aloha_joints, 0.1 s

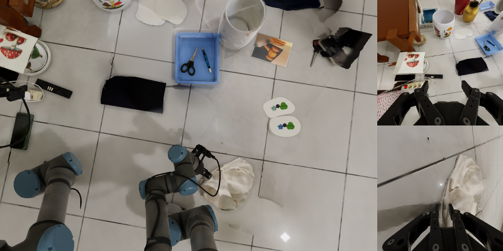R joints -57 -83 -148 -67 70 54, 265 -406 27, -16 -55 -82, -23 -79 57, 29. L joints -45 -54 -111 -85 73 41, 372 372 421, 47 2 -88, 1 -100 -2, 87. Camera 346 -280 1342, 9 3 -100, 32 -95 0
[-0.782, -0.941, -1.933, -1.476, 1.268, 0.721, 1.00, -1.000, -1.449, -2.577, -1.172, 1.217, 0.945, 0.34]

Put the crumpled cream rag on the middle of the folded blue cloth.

[-0.782, -0.941, -1.933, -1.476, 1.268, 0.721, 1.00, -1.011, -1.442, -2.589, -1.164, 1.204, 0.933, 0.00]
